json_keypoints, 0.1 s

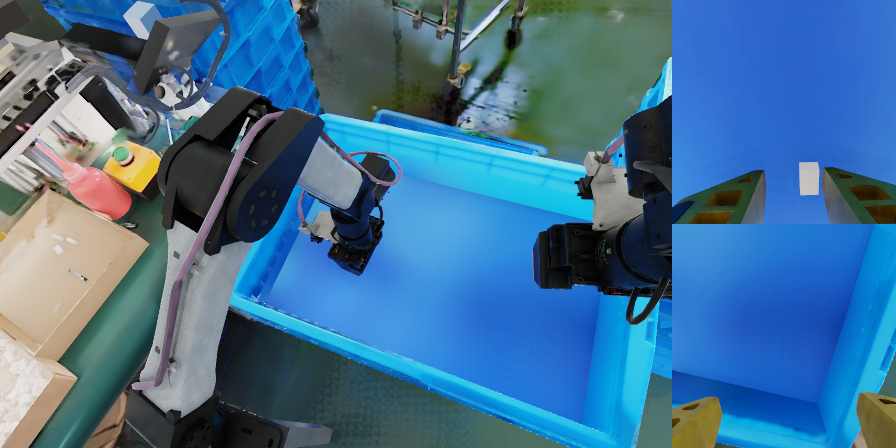R 303 -171 277, 24 4 -97, 20 -98 0, 69. L 348 139 23, -2 0 -100, 99 -17 -2, 29. Camera 80 -20 744, 40 28 -87, 30 -94 -16
{"right": {"points": [274.0, -176.6, 393.2, 294.5, -127.4, 276.8, 312.0, -215.1, 277.2]}, "left": {"points": [350.6, 138.3, 142.6, 372.4, 134.5, 22.1, 324.3, 142.7, 23.0]}}

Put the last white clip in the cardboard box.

{"right": {"points": [274.0, -176.4, 393.3, 294.5, -127.2, 276.8, 312.0, -215.3, 277.3]}, "left": {"points": [352.6, 138.4, 138.2, 376.0, 134.9, 18.1, 328.5, 142.9, 18.3]}}
